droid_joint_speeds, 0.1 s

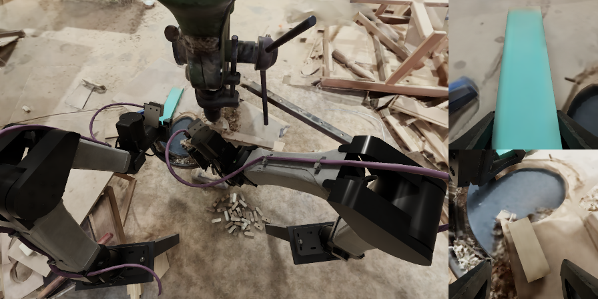R joints 52 111 57 10 10 11, 318 47 51, 57 44 -69, 60 -80 -2, 52. L joints -15 120 41 48 5 3, 448 176 13, 81 -30 -51, -35 -94 -1, 44. Camera 86 -7 614, 34 -4 -94, -10 -100 1

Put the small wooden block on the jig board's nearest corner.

[0.00, -0.01, -0.02, 0.00, 0.00, 0.00, 0.42, 0.00, -0.01, 0.00, -0.02, 0.00, 0.00, 0.64]
